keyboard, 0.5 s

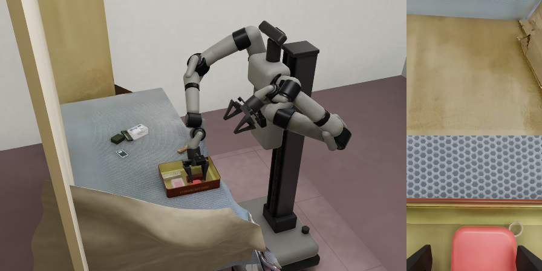R -22 1191 1419, 15 86 -48, -95 1 -30, 52. L 104 875 1355, -74 62 -26, 36 4 -93, 89. Camera 1233, 0 56 83, 100 0 0

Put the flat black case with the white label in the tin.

R> a6 r48 w21 q1 z33 L> x1
